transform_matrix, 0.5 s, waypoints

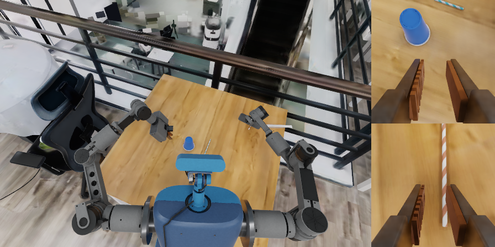R 654 -366 51, 52 -31 -79, -52 -86 -1, 17. L 439 144 194, 0 -46 -89, -100 0 0, 17. Camera -121 35 1138, 57 2 -82, 4 -100 0
right matrix: 0.676 -0.518 0.524 0.654 -0.417 -0.855 -0.307 -0.366 0.608 -0.011 -0.794 0.051; gripper: 0.017
left matrix: -0.003 -1.000 -0.004 0.439 -0.889 0.004 -0.457 0.144 0.457 0.002 -0.889 0.194; gripper: 0.017

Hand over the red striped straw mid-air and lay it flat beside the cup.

right matrix: 0.668 -0.527 0.526 0.667 -0.417 -0.850 -0.321 -0.389 0.617 -0.005 -0.787 0.039; gripper: 0.018
left matrix: -0.002 -1.000 -0.003 0.440 -0.889 0.003 -0.457 0.144 0.457 0.002 -0.889 0.194; gripper: 0.018
